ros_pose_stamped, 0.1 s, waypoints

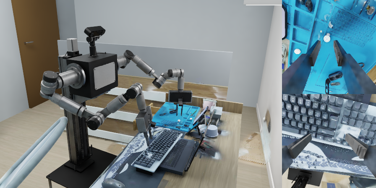R 598 -171 103, 20 6 -98, 27 -96 -1, 67. L 576 315 64, 0 0 -100, -88 -47 0, 26. Base. Camera 1158 -1223 809, -47 81 -34, 86 50 0
right_pose: {position: {x: 0.5982, y: -0.1707, z: 0.1026}, orientation: {x: -0.985, y: -0.137, z: -0.106, w: 0.018}}
right_gripper: {position: 0.0666}
left_pose: {position: {x: 0.5760, y: 0.3147, z: 0.0638}, orientation: {x: -0.858, y: 0.514, z: -0.001, w: 0.000}}
left_gripper: {position: 0.0256}
base: {forward: 0.0000, left: 0.0000, turn_left: 0.000}

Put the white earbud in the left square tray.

right_pose: {position: {x: 0.5981, y: -0.1705, z: 0.1026}, orientation: {x: -0.985, y: -0.136, z: -0.106, w: 0.017}}
right_gripper: {position: 0.0669}
left_pose: {position: {x: 0.5758, y: 0.3144, z: 0.0608}, orientation: {x: -0.858, y: 0.514, z: -0.001, w: 0.000}}
left_gripper: {position: 0.0327}
